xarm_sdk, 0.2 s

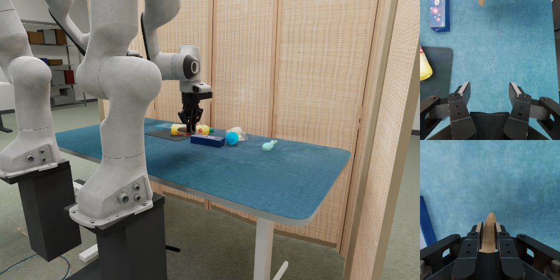R 437 -133 114, 0 0 -100, -100 9 0, 15. L 415 181 234, 0 -38 -92, -100 -2 1, 52. Camera -459 -858 400, 79 55 -28, 58 -82 0
right.set_servo_cartesian([437.3, -132.7, 114.4, -179.8, -0.2, -95.0])
right.set_gripper_position(152)
left.set_servo_cartesian([414.9, 180.6, 234.5, 179.7, -22.5, -88.8])
left.set_gripper_position(523)

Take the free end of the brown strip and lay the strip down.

right.set_servo_cartesian([450.0, -82.2, 107.9, -179.9, -0.1, -92.5])
right.set_gripper_position(0)
left.set_servo_cartesian([448.9, 141.7, 195.0, 180.2, -32.7, -88.6])
